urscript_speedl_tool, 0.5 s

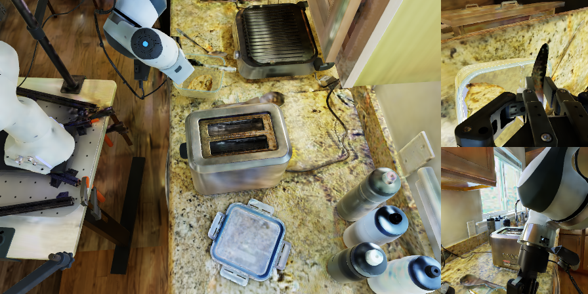R -138 782 726, 9 80 59, 5 -60 80, 19. Camera 883, -1 89 46, 100 1 0

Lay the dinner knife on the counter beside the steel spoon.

speedl(in_tool([0.061, 0.095, 0.103, -0.10, -0.03, 0.04]), a=5)
rq_move(255)
